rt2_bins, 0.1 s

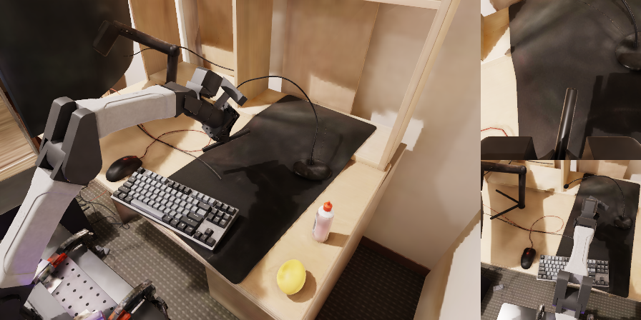R 618 -24 120, 71 -10 -69, -32 -92 -20, 12. Camera 78 -477 628, 62 45 -65, 58 -81 -1

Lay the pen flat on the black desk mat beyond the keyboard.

0 133 122 113 128 128 126 255
